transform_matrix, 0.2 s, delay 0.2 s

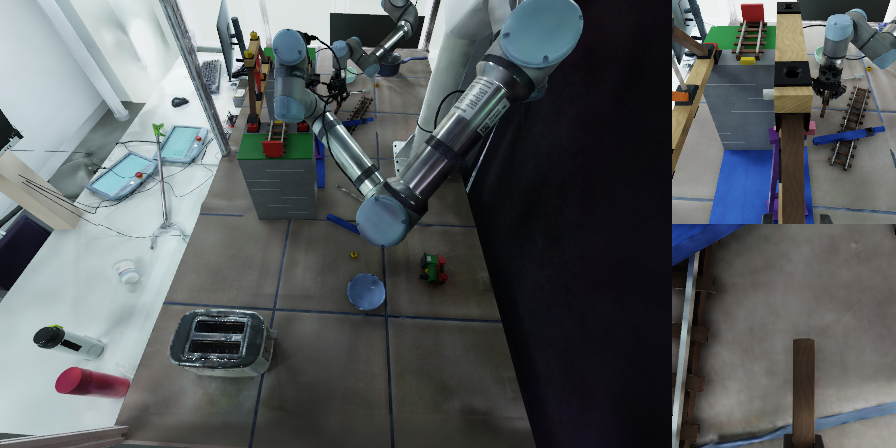R 425 -398 43, -1 0 -100, 97 -25 -1, 14. L 540 188 481, 5 -70 -71, -100 -7 -1, 34. Camera 384 1118 1019, 2 -57 -82, -100 -5 1
right matrix: 0.246 0.969 -0.009 0.425 0.969 -0.246 0.000 -0.398 -0.002 -0.009 -1.000 0.043; gripper: 0.014
left matrix: 0.043 -0.998 0.055 0.540 -0.712 -0.069 -0.698 0.188 0.700 -0.009 -0.714 0.481; gripper: 0.034

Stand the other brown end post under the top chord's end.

right matrix: 0.246 0.969 -0.009 0.425 0.969 -0.246 0.000 -0.398 -0.002 -0.009 -1.000 0.075; gripper: 0.000
left matrix: 0.043 -0.998 0.055 0.540 -0.713 -0.069 -0.698 0.188 0.700 -0.009 -0.714 0.481
